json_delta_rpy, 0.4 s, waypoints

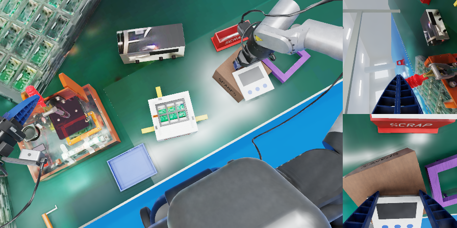R 341 -403 105, -1 0 -100, -9 -100 0, 77. L 467 224 412, 49 -83 -26, -13 23 -97, 0. Camera 179 2 1071, 14 -8 -99, -49 -87 0

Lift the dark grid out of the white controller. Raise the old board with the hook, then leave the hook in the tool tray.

{"right": {"position": {"x": 6.0, "y": 69.4, "z": 18.1}, "rotation": {"roll": 0.7, "pitch": -2.4, "yaw": 19.9}, "grip": 0.50}, "left": {"position": {"x": -34.5, "y": 51.5, "z": 1.1}, "rotation": {"roll": -3.0, "pitch": 4.7, "yaw": 4.1}, "grip": 0.13}}
